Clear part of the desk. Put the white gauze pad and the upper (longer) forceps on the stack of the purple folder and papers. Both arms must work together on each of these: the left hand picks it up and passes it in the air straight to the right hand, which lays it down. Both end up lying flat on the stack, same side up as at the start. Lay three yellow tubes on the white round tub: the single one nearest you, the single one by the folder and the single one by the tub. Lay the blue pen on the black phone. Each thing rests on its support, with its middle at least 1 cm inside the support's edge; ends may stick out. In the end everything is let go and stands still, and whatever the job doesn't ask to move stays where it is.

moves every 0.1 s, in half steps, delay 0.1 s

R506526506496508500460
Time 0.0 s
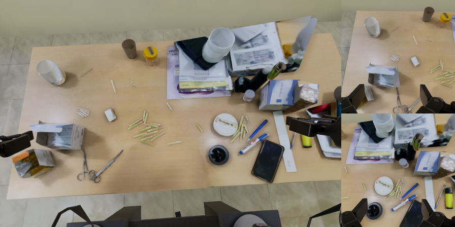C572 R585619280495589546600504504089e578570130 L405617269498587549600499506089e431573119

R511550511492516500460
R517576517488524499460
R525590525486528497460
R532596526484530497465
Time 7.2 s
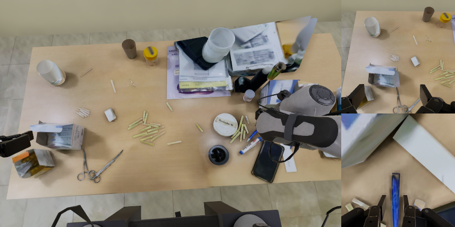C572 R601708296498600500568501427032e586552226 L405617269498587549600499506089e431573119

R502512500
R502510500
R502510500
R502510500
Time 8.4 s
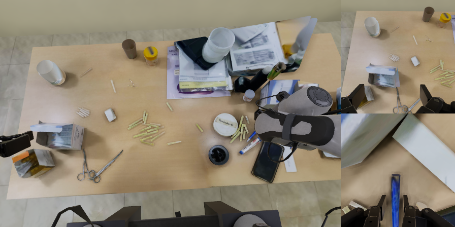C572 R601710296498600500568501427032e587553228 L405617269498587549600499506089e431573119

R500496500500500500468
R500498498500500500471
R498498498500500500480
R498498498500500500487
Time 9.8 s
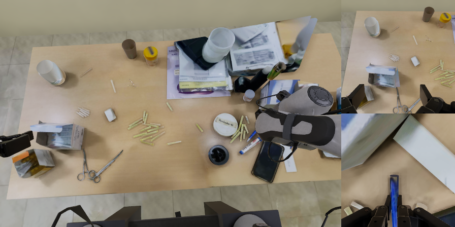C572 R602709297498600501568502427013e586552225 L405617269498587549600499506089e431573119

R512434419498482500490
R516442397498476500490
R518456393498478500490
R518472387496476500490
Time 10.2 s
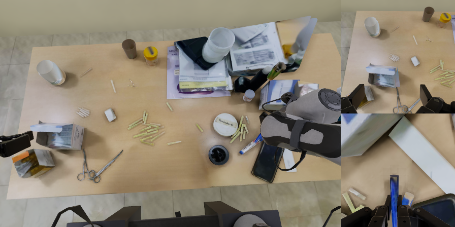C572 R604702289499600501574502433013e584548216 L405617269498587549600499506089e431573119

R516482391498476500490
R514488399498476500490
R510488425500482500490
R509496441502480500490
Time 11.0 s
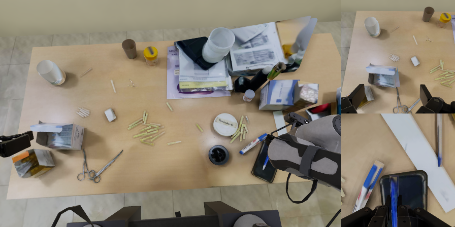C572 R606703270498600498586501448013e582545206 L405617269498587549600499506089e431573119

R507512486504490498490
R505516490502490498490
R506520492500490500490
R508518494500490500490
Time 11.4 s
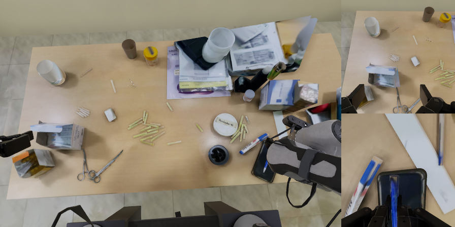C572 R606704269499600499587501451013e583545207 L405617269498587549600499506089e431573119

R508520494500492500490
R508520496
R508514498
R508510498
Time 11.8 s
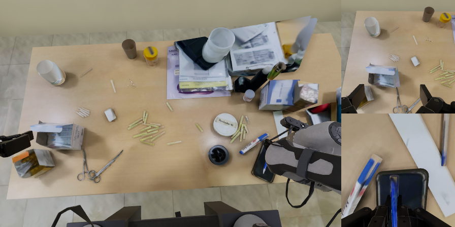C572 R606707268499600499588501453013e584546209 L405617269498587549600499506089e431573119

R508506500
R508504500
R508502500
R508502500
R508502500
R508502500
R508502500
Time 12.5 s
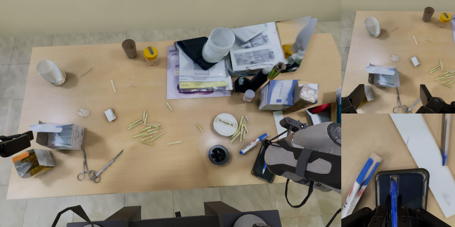C572 R606707268499600499589501454013e584546210 L405617269498587549600499506089e431573119

R508502500
R506502500
R504502500
hold
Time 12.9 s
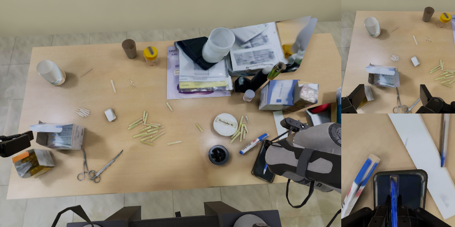C572 R607707268499600499589501454013e584546210 L405617269498587549600499506089e431573119

hold
hold
hold
R500498502500500500514
R500498502500500500513
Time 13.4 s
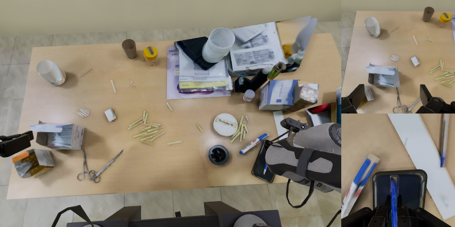C572 R607708268499600499589501455013e584546210 L405617269498587549600499506089e431573119

R500498502500500500513
R500498502500500500505
hold
hold
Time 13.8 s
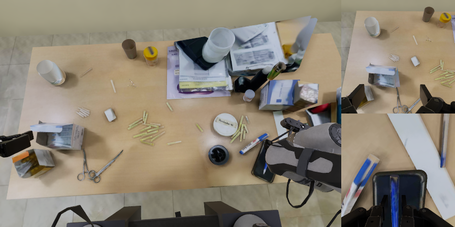C572 R607707268499600499589501455026e584546209 L405617269498587549600499506089e431573119

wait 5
R496486498
R494470500
R476450507500492500510
R457430512500484500510
R431432520500472500508
R411440523500466500500
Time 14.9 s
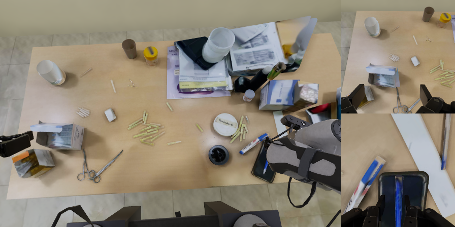C572 R604702271499600500592501460036e581545205 L405617269498587549600499506089e431573119

R413454519500466500500
R409472519498466500500
R409484519498466500500
R413490519498466500500
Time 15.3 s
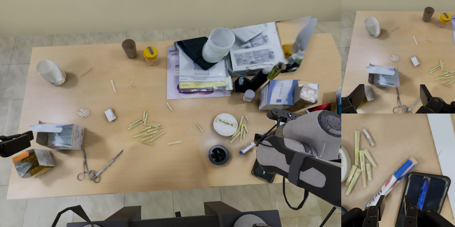C572 R591697275499600500597501477036e577544199 L405617269498587549600499506089e431573119

R409494523498466500500
R407498525496464500500
R409500525496466500500
R407504527496466502500
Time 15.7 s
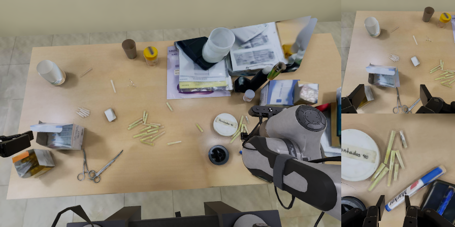C572 R578696279500600501600500494036e575544200 L405617269498587549600499506089e431573119

R405506529496466502500
R409508527494466500500
R407508529494466500500
R405510529494464500500
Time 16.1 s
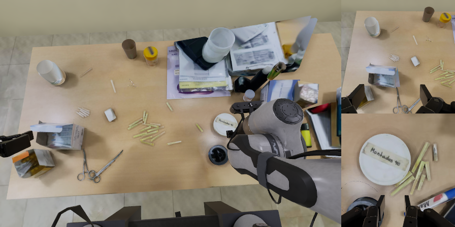C572 R565696284499600501599501511036e573545204 L405617269498587549600499506089e431573119

R411510529494466500500
R411510529496464498500
R410510531496462498500
R413510529496464496500
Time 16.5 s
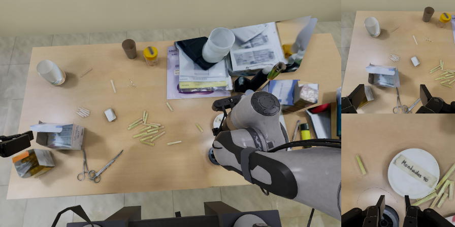C572 R552696289498600501596501528036e572546209 L405617269498587549600499506089e431573119

R415512529496464496500
R423514526496466496500
R431516522494468498500
R445516517494474498500
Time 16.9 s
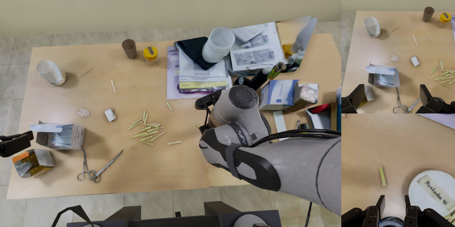C572 R540697293498600501590501544036e570548215 L405617269498587549600499506089e431573119

R459522512496478496500
R468524510496480496500
R474526505496482496500
R476524505498484496500
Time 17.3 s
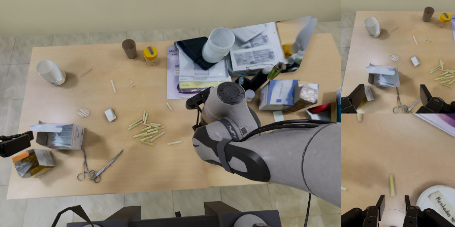C572 R535700295499600499585502552036e569550220 L405617269498587549600499506089e431573119

R478520505498486498500
R482522503498490498500
R486522503500494498500
R488524501
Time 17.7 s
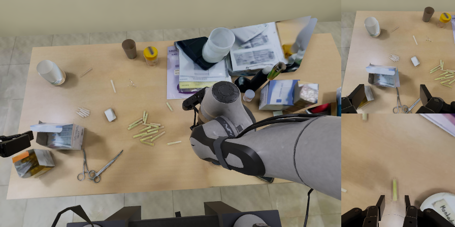C572 R533702295499600498583502556036e568551223 L405617269498587549600499506089e431573119

R490520501
R490514503
R492510504
R492506504
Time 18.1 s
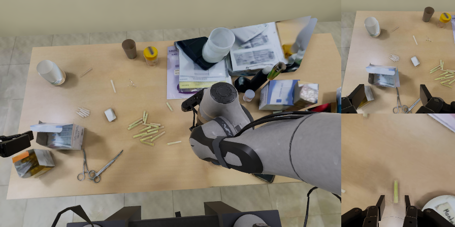C572 R533704295499600498582502557036e568552225 L405617269498587549600499506089e431573119

R494506504
R494506502
R494506502
R494506502
R494506502
R494506502
R494504502
R494504500
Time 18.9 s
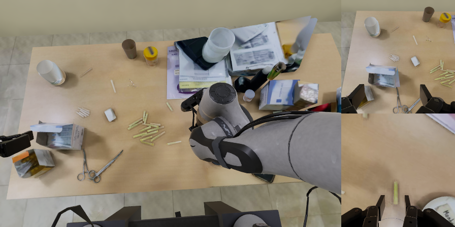C572 R532704295500600498582501557036e568552225 L405617269498587549600499506089e431573119

hold
hold
hold
hold
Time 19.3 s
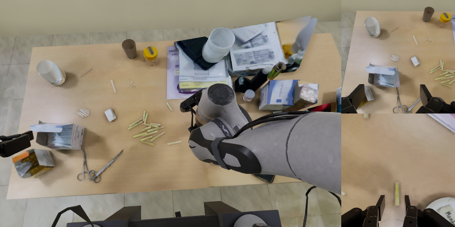C572 R532705295500600499582501557036e568552226 L405617269498587549600499506089e431573119

R502504502
R502510502
R502516502
R502520500
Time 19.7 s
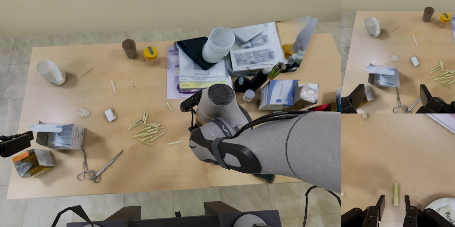C572 R532705295500600499582501557036e568553226 L405617269498587549600499506089e431573119

R502516500
R500516500
R500516500
R498514502
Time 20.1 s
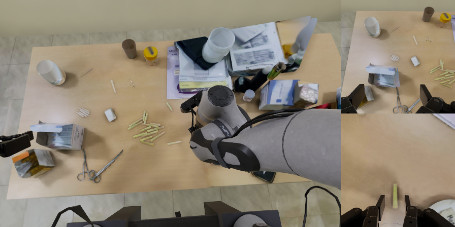C572 R533708295500600499582501557036e567554229 L405617269498587549600499506089e431573119

R498514500
R498512500
R500510500
R500508502
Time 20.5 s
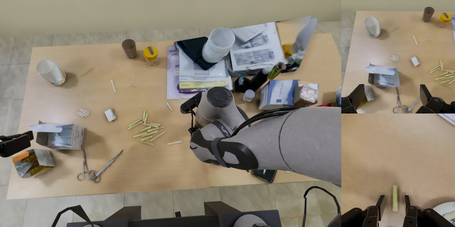C572 R533710295500600499582501557036e567555230 L405617269498587549600499506089e431573119

R500508502
R500508502
R500508500
R500510500
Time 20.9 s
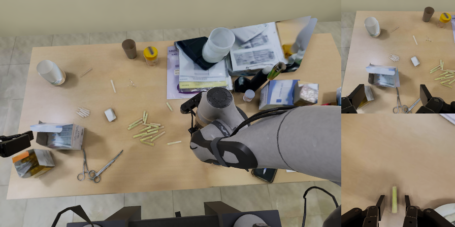C572 R533710296500600499582501557036e567555231 L405617269498587549600499506089e431573119

R500500500
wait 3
R500498500
R500496500
R500496500500500500464
R500496498500500500464
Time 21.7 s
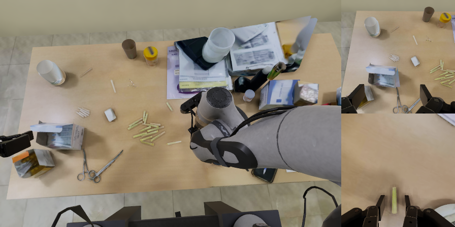C572 R533710296500600499582500557033e567555231 L405617269498587549600499506089e431573119

R500496498500500500467
R502492494500500500476
R502492494498500500486
R502492494498500500495
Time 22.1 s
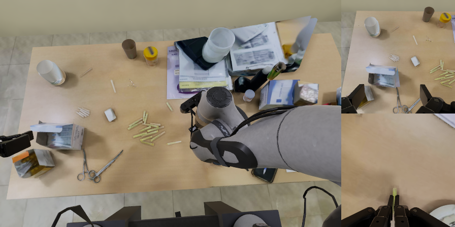C572 R532710296500600500582500557003e567555231 L405617269498587549600499506089e431573119

R502492494
R502492494
R502492494
R502492494
R502492494
R504492494
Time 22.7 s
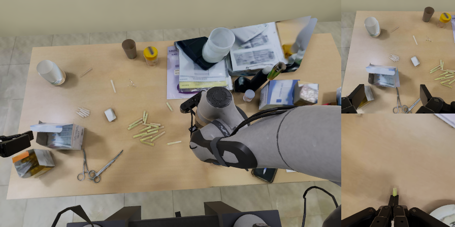C572 R532710296500600499583501556003e567555231 L405617269498587549600499506089e431573119

R504494496
R506480496
R508466496
R520446497500510498497
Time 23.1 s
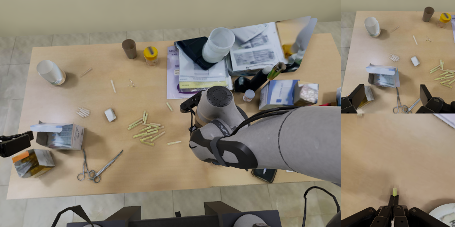C572 R532708296499600499583501556003e567554229 L405617269498587549600499506089e431573119

R530430496500520498497
R550430495502534498497
R566436490502544498497
R581456487502552498497
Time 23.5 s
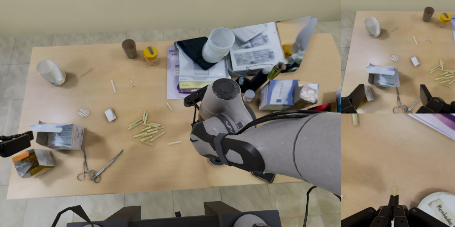C572 R537699298499600499589501545003e569550222 L405617269498587549600499506089e431573119

R591472485500554498497
R595488487500556498497
R597496487500558500497
R596500489500558500497
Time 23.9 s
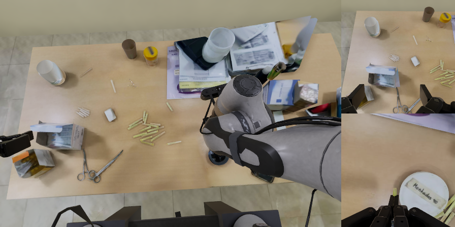C572 R550696297499600499598501520003e572548216 L405617269498587549600499506089e431573119

R594500491500558500497
R568500492502542498497
R558504493502542498497
R548508493502542500497
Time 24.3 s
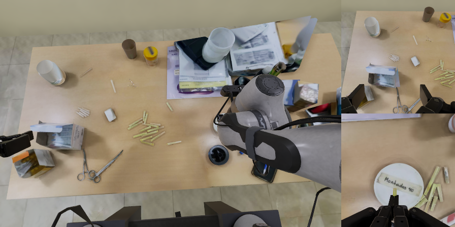C572 R562696297499600498600501496003e574547215 L405617269498587549600499506089e431573119

R540508494502536500497
R532518496502540500497
R524524499504542498497
R516526499504538498497
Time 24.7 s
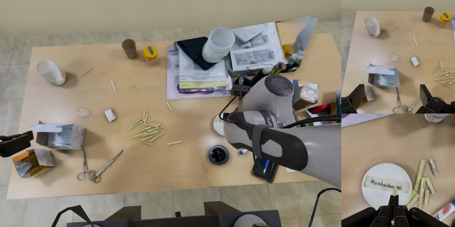C572 R567697296499600497597501477003e575547215 L405617269498587549600499506089e431573119

R510532501504530500497
R508534502504524500497
R506536504504520500497
R504534504504518498497
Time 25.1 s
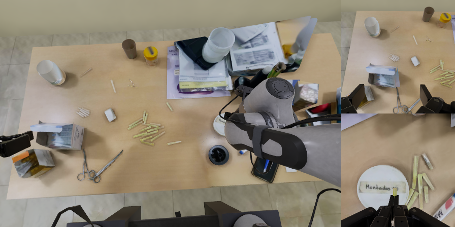C572 R568699296498600498594501465003e575548217 L405617269498587549600499506089e431573119

R504532504504512498497
R504530504502508498497
R504526504
R504520506
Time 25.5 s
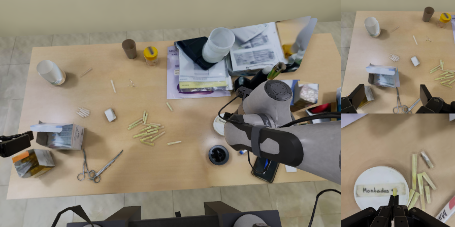C572 R568702295498600498592501460003e575549219 L405617269498587549600499506089e431573119

R504516508
R505514510
R503514510
R503514510
R503514510
R503514510
R503514510
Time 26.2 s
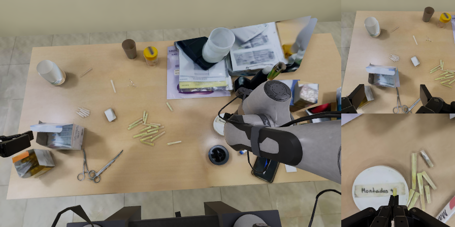C572 R568702295498600498592501460003e575549220 L405617269498587549600499506089e431573119

R502512506
R502510504
R502504502
hold
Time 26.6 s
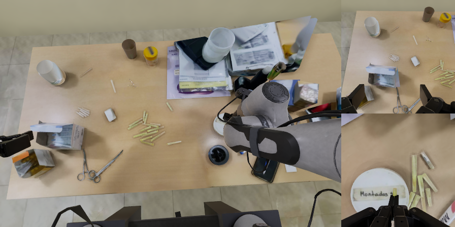C572 R568704296499600499591501459003e575550221 L405617269498587549600499506089e431573119

hold
hold
hold
hold
R500498502502500500514
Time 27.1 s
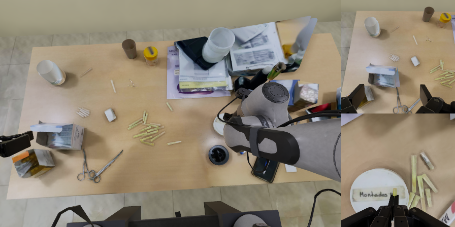C572 R568704296499600499591501459003e575550221 L405617269498587549600499506089e431573119

R500498502502500500514
R500498500500500500513
hold
hold
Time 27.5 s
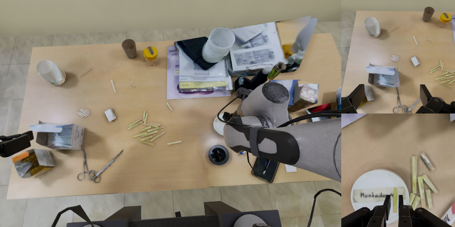C572 R568704296499600499591501459017e575550221 L405617269498587549600499506089e431573119

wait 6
R498486498
R496472496
R475456491500508500519
R455442484500518500519
R429446476500528500516
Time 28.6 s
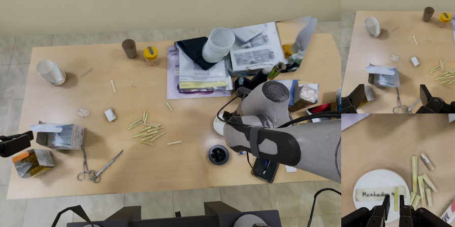C572 R567701297499600500590501457029e575549219 L405617269498587549600499506089e431573119

R412456467500534502507
R418472465498534502500
R418484459498536502500
R417492457498538502500
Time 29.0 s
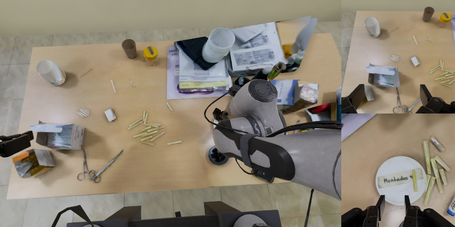C572 R554696295499600501582501443036e572547214 L405617269498587549600499506089e431573119

R424496460498534502500
R420496458498536502500
R418496461498538502500
R424498464498536500500
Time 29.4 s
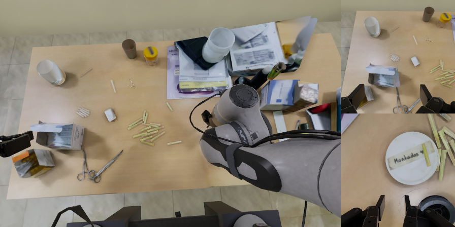C572 R541696290499600501570501429036e569547213 L405617269498587549600499506089e431573119

R420498464498536500500
R416500467498538500500
R422500470498534500500
R418502475498534500500
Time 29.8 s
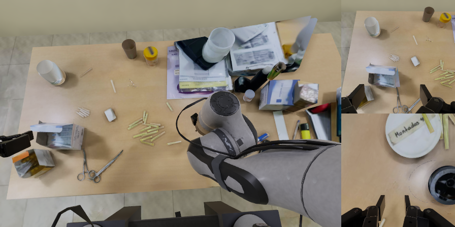C572 R529696285499600501556501417036e567547212 L405617269498587549600499506089e431573119

R415504477498536500500
R421506478498534500500
R421512478496534500500
R427514482496532500500
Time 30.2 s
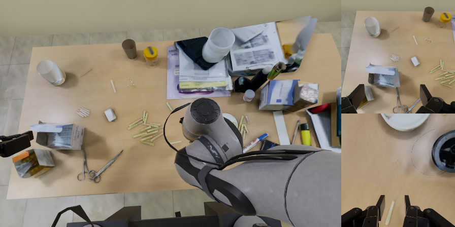C572 R517696281498600502541502409036e564548212 L405617269498587549600499506089e431573119

R433516484496530500500
R447516489496524498500
R457520490496520498500
R468524494498518498500
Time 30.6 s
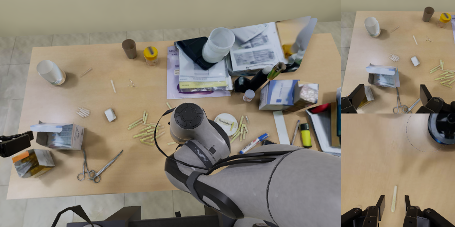C572 R509697279499600502528502404036e561549215 L405617269498587549600499506089e431573119

R474524495498516500500
R478524497498512500500
R478522499498510500500
R482522503498506502500
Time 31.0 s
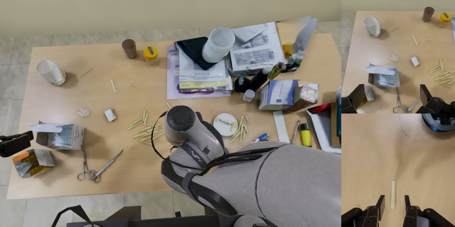C572 R507700277500600501521501402036e560550217 L405617269498587549600499506089e431573119

R486524505
R490526505
R490522507
R490516505
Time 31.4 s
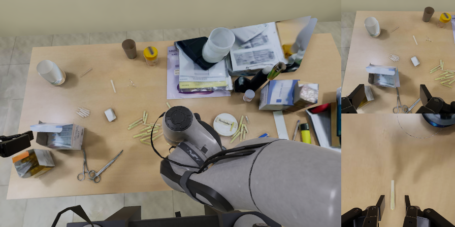C572 R506702277500600500520500402036e559551219 L405617269498587549600499506089e431573119

R490510505
R490506505
R490506505
R490506505
R492506504
R492506504
R492506504
R492506504
R492506504
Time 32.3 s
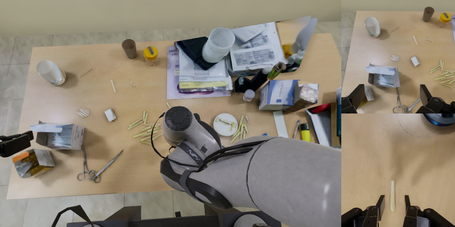C572 R506703277500600500520500402036e558551220 L405617269498587549600499506089e431573119

R492506504
R494506502
R496504502
hold
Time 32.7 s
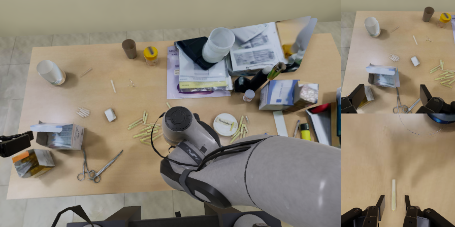C572 R505704278499600500520500402036e558552221 L405617269498587549600499506089e431573119

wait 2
R498504502
R496508502502502500500
R496514502
R494518502
